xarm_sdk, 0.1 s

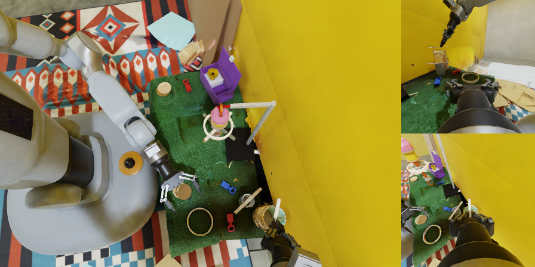R 629 -300 154, 29 50 -82, 86 -50 0, 9. L 393 -203 37, 39 -87 -31, -91 -41 0, 99. Camera 422 -247 848, 7 34 -94, 98 -19 0
right.set_servo_cartesian([628.7, -300.1, 154.0, -179.8, -35.1, 59.6])
right.set_gripper_position(77)
left.set_servo_cartesian([393.0, -203.0, 37.0, 179.7, -72.1, -65.2])
left.set_gripper_position(831)

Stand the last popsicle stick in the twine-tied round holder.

right.set_servo_cartesian([630.0, -300.3, 155.3, -180.0, -35.3, 59.5])
right.set_gripper_position(39)
left.set_servo_cartesian([395.2, -206.7, 31.0, 180.3, -72.1, -66.3])
left.set_gripper_position(850)
